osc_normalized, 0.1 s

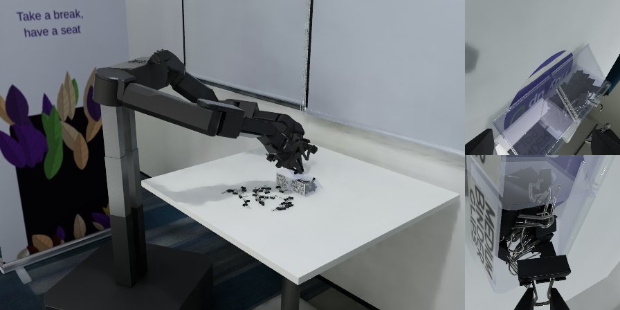R 632 75 94, 54 37 -76, 23 80 55, 10. L 598 263 58, 40 -72 -56, 62 -24 75, 60. Camera 987 -1670 802, -32 88 -34, 94 34 0

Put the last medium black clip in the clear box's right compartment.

[0.005, 0.049, -0.045, 0.006, -0.005, -0.002, 0.99, 0.000, 0.000, 0.000, 0.000, 0.000, 0.000, -0.21]
